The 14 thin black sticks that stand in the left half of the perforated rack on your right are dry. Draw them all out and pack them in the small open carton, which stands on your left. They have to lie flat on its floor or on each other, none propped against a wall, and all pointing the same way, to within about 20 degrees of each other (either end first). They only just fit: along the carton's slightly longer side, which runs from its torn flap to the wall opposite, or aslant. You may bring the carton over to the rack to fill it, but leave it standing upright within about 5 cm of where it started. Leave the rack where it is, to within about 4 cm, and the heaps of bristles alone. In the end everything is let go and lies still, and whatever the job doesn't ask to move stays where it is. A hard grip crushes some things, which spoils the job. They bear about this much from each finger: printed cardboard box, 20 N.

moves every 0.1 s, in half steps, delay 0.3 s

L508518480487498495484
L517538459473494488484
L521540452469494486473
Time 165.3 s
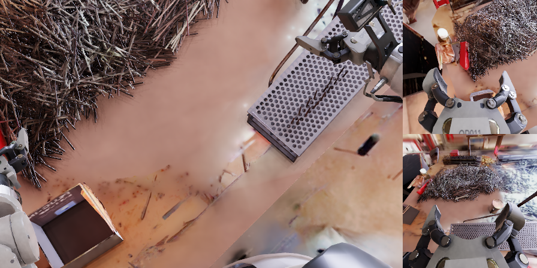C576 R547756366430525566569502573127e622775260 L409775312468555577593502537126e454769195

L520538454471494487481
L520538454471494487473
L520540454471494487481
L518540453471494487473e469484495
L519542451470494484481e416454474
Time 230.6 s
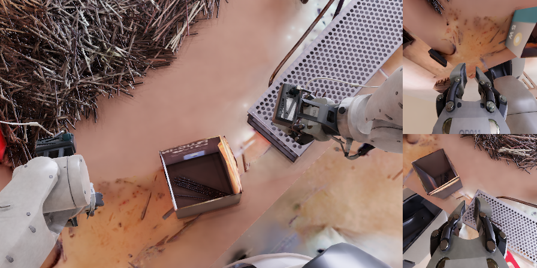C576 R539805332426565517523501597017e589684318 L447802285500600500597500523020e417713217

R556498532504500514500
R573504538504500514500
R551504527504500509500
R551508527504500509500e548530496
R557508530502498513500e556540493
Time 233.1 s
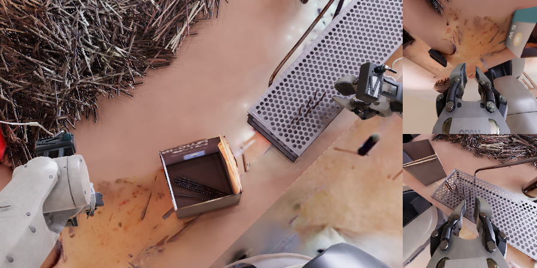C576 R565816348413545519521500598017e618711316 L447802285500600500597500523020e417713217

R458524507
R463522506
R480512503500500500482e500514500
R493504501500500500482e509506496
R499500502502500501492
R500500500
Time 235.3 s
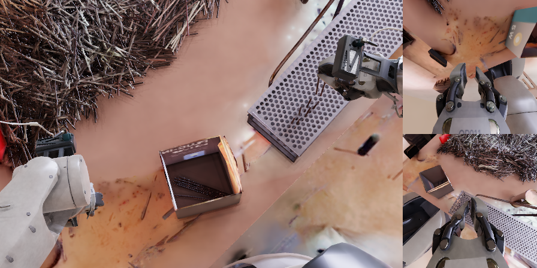C576 R549785345421558519523500597002e615676306 L447802285500600500597500523020e417713217

R437514453491500477498
R437514453494498477498
R436514455494498477498e456494511
R435516452493498478498e455500513
R432512453493500478498
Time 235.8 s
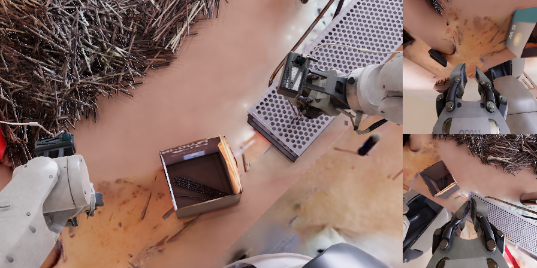C576 R534788336435574518526500597002e605670306 L447802285500600500597500523020e417713217

R436514455493498478498
R434514454493498478498
R435516459493500478498
R434514458493498478498e429514510
R435514461495498484498e436520509
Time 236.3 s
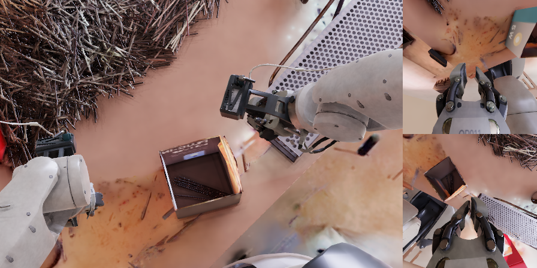C576 R519792326453587514529500596002e589669309 L447802285500600500597500523020e417713217

R431514459497500489498
R439516461497500489498
R459510474497498492498
R467508481
R469508481500500496498
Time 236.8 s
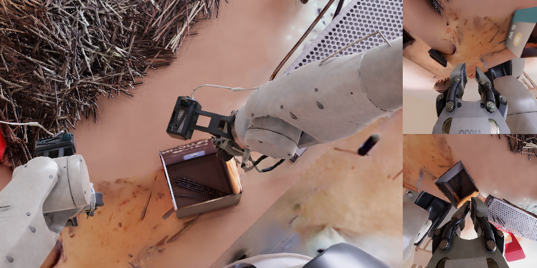C576 R504796316467594510529500596002e573672310 L447802285500600500597500523020e417713217

R470508480
R474506484499500497498e482516504
R481506488e488514505
R483504489
R487504491499500497498
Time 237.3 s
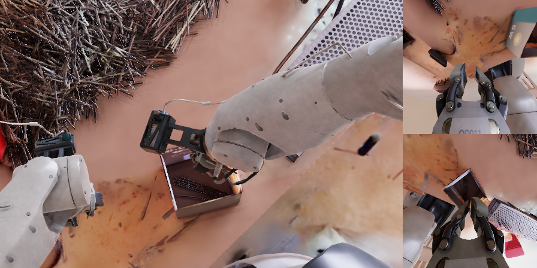C576 R497798312470595510529499596002e565675309 L447802285500600500597500523020e417713217

R489504492
R486502493
R487504491
R492502494
R497502496
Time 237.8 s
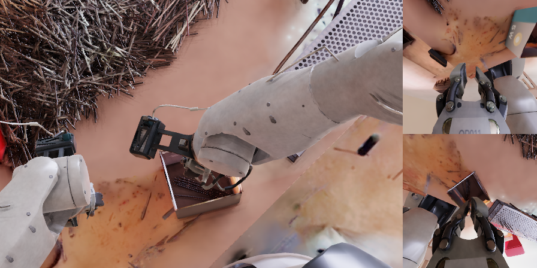C576 R493798310471595509529500596002e562677309 L447802285500600500597500523020e417713217

hold
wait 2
R501530498499500497498
R501560498
R503566499
R504568500497500496498
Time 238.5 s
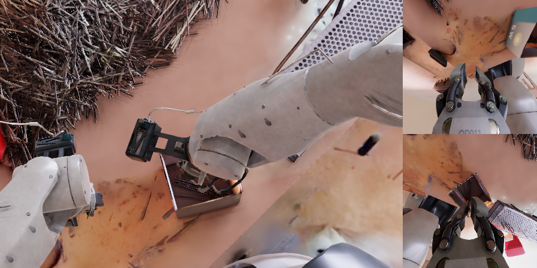C576 R492800309472595509529500596002e559680310 L447802285500600500597500523020e417713217

R502572501
R503566499
R504568497499500497498
R502572501
R503564499
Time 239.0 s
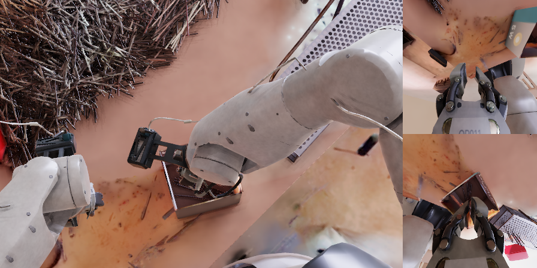C576 R492817309473596508529501596002e553691312 L447802285500600500597500523020e417713217

R500556500502500501498
R495556502502500505498e475540491
R494556503503500508498e474540489
R499554502503498508498
R503556499503500508498
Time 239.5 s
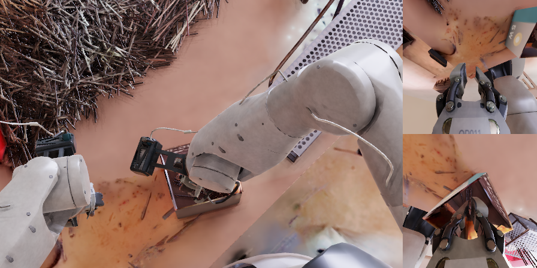C576 R490832309471595509529500596003e547703312 L447802285500600500597500523020e417713217

R500554500503500508498
R505536498501498503514
R509514505504496497510
R506502505501500498507
hold
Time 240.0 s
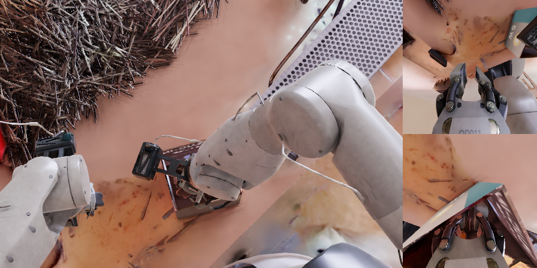C576 R488843309463593510529501596005e540710307 L447802285500600500597500523020e417713217

hold
hold
R504458500
R505416498
R505390498501500503500
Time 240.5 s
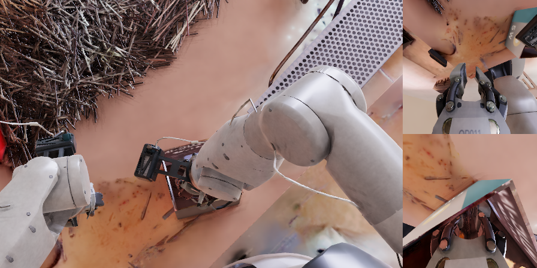C576 R489844309464593510529500596012e538706305 L447802285500600500597500523020e417713217

R509386496
R514386496502500505506e554402501
R513384498503500506506e565406500
R509430496
R497474496
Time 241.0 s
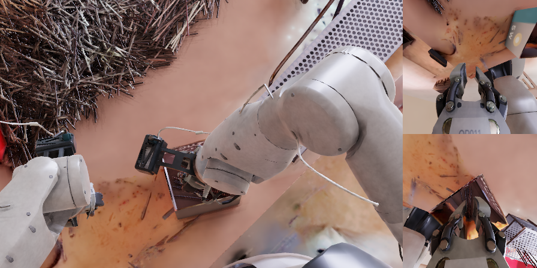C576 R492819309463592511529500596014e543690305 L447802285500600500597500523020e417713217

R500498496
hold
hold
R526494511503498508500
R552490525503498515500
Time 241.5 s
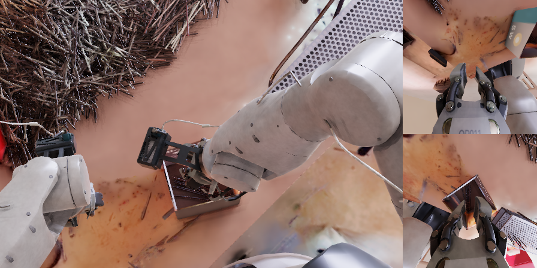C576 R493810309461591512529500596018e551680306 L447802285500600500597500523020e417713217

R573490534504500514500
R546494520503500508500
R546496520503500508500e543500521
R554492526504500514500
R570494534503502515500
R546496520500500509500
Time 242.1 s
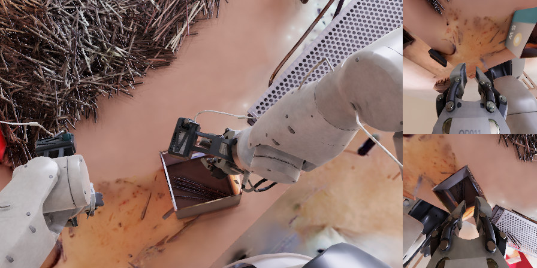C576 R503808314450585514526500597018e560678309 L447802285500600500597500523020e417713217

R548500521501502507500
R554496526504498514500
R573500534504500514500
R548502521503502508500e546512515
R548504521503502508500e552514514
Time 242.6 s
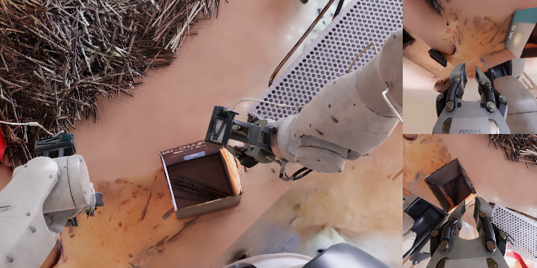C576 R516806321440578515525500597018e572679313 L447802285500600500597500523020e417713217

R555500524503500515500
R572502535503502515500
R549504523501502507500
R549504523503502508500
R556500527503498515500
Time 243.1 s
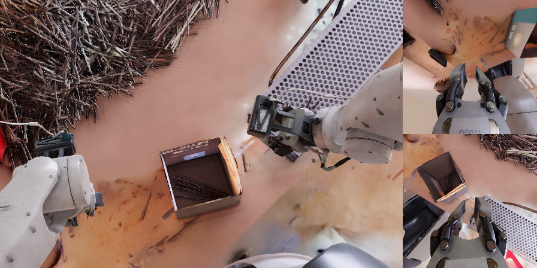C576 R530805327430569517524500597018e584682317 L447802285500600500597500523020e417713217

R574506535504500514500e567528506
R548504525503502506500e548516503
R545502526503502508500
R553496528503498515500
R574504536503500515500
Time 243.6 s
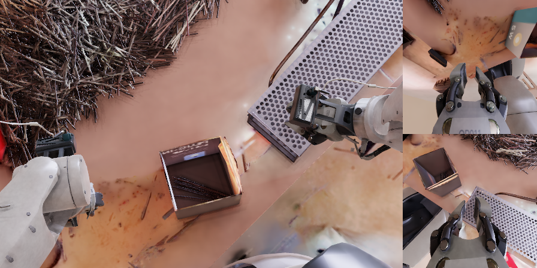C576 R543806333424562518524500597018e595687318 L447802285500600500597500523020e417713217

R549506523503502508500
R546510524503502506500e545528496
R551510524502498513500e555540495
R558512532504500514500
R540512523503502508500
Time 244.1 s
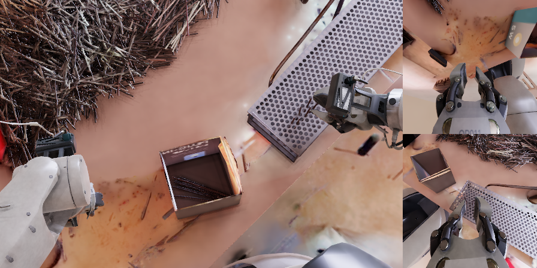C576 R554805338417552518521500598018e604693319 L447802285500600500597500523020e417713217

R517522511
R502528505
R498528504
R499524502502498501500e521528495
R499520502e527524492
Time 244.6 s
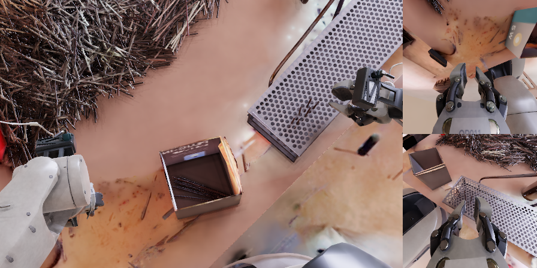C576 R562809343414546519522500598018e612701318 L447802285500600500597500523020e417713217

R500516504
R498514504
R499516502
R499516502e517518493
R500510500e523514490
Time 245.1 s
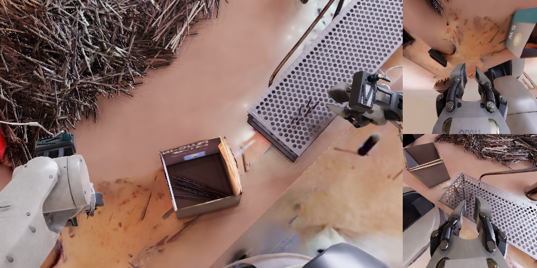C576 R561814343413546519521500598018e616707317 L447802285500600500597500523020e417713217

hold
hold
hold
hold
R484512505
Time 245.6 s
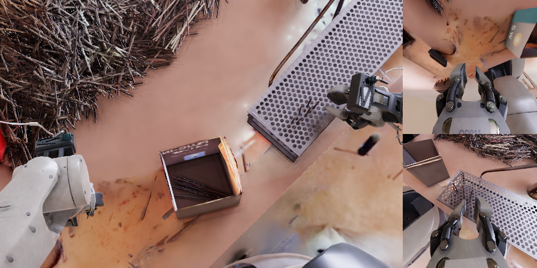C576 R561816343413546519521500598018e617710317 L447802285500600500597500523020e417713217

R466524509
R462526507
R468522506e494526503
R483514502499500502482e503516499
R495504502499500502482
R501502498500500500492
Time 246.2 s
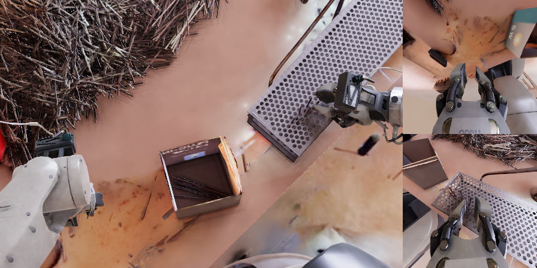C576 R554820345413546519521499598018e615713318 L447802285500600500597500523020e417713217

hold
hold
hold
R503476499
R503452499
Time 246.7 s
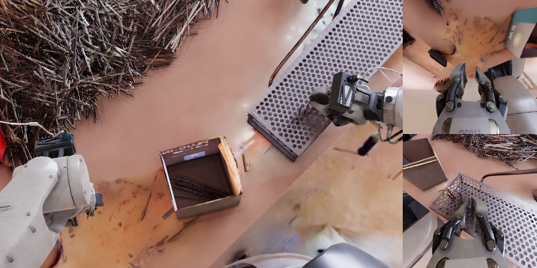C576 R554821345413545519521500598002e616712317 L447802285500600500597500523020e417713217

R500422500
R497404501
R497394501e535414464
R497394501e526412459
R493392501500502500498
R489396499
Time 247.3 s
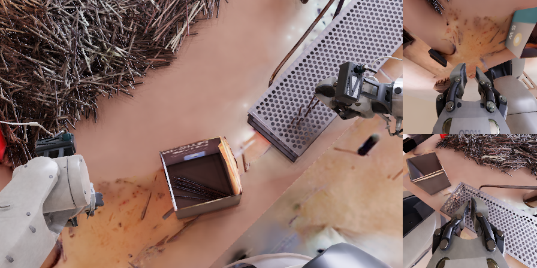C576 R554803345413546518521500598002e619698313 L447802285500600500597500523020e417713217

R469436481498500487498
R449476469496502478498
R444488464495500479498e476456485
R443498463494500481498e478472491
R437506465495502479498
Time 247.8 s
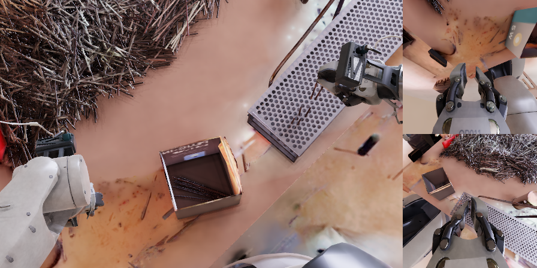C576 R549785343419555520524500597002e617678306 L447802285500600500597500523020e417713217

R437508460495498479498
R439512457493498478498
R438514459494500477498
R440512459492498480498e460496511
R438512459492498480498e459502513
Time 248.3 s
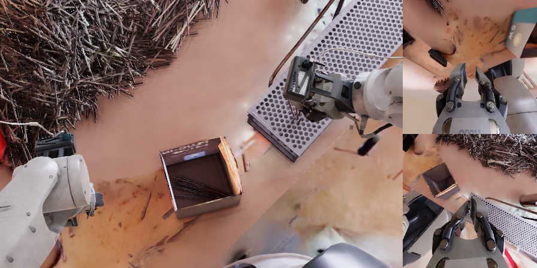C576 R535787335432571519526500597002e607671306 L447802285500600500597500523020e417713217

R435514461493500478498
R437512460495498479498
R440512464495498479498
R436514462493500478498
R437514465495500479498
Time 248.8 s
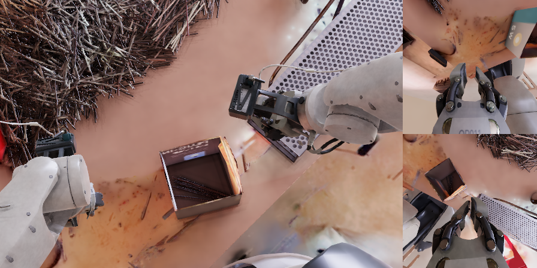C576 R521791326448584515527500596002e593670308 L447802285500600500597500523020e417713217

R437514465495498484498e436518509
R434514463496498486498e441524510
R437514465495500488498
R457508475497498494498
R466508482499500497498
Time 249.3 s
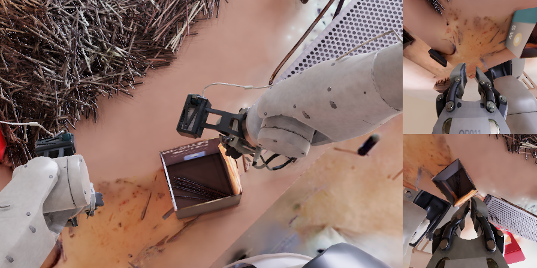C576 R507795317465593511529500596002e576671310 L447802285500600500597500523020e417713217

R469508481500500496498
R470508480497500496498
R473506486
R479506489499500497498
R482504491
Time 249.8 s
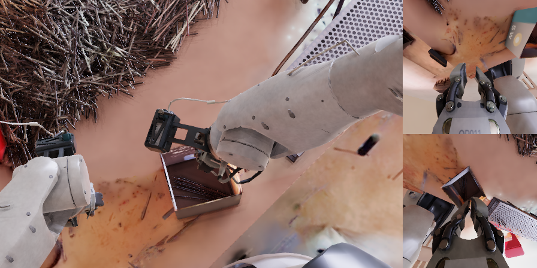C576 R498797312470595509529500596002e566675310 L447802285500600500597500523020e417713217

R484502492
R486504493
R487504491499500497498
R487504491
R489500494
